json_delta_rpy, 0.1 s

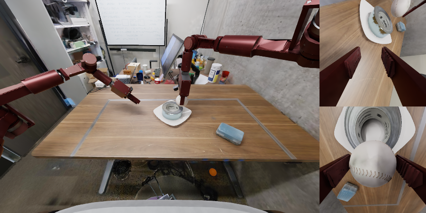R 598 -128 130, -1 0 -100, 100 -8 -1, 73. L 594 145 116, -8 -74 -66, -68 -45 58, 36. Base. Camera 58 1 513, 77 0 -63, 0 -100 -1

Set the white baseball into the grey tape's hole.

{"right": {"position": {"x": -1.3, "y": 5.5, "z": -0.8}, "rotation": {"roll": -0.1, "pitch": 0.0, "yaw": 0.2}, "grip": 0.65}, "base": {"forward": 0.0, "left": 0.0, "turn_left": 0.1}}
